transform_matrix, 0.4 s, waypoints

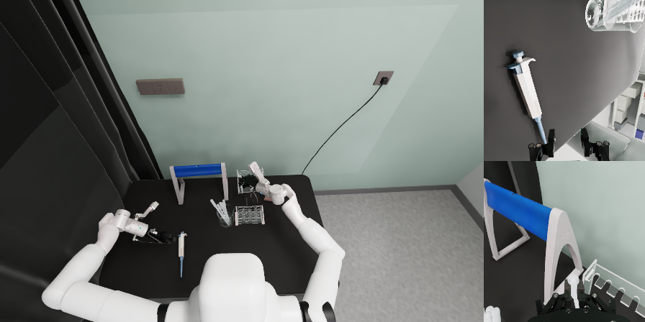R 659 -31 235, 67 66 -34, 70 -72 -1, 8. L 358 325 142, -5 -70 -71, -2 -71 71, 35. Camera -87 -31 1228, 66 0 -75, -2 -100 -1
right matrix: 0.252 0.697 0.671 0.659 0.236 -0.717 0.656 -0.031 0.939 -0.007 -0.345 0.235; gripper: 0.008
left matrix: 0.998 -0.015 -0.055 0.358 -0.049 -0.708 -0.704 0.325 -0.028 0.706 -0.708 0.142; gripper: 0.035

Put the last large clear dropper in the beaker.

right matrix: 0.279 0.697 0.661 0.595 0.273 -0.717 0.641 0.010 0.921 0.002 -0.390 0.319; gripper: 0.005
left matrix: 0.998 -0.015 -0.055 0.358 -0.050 -0.708 -0.704 0.325 -0.029 0.706 -0.708 0.142; gripper: 0.036
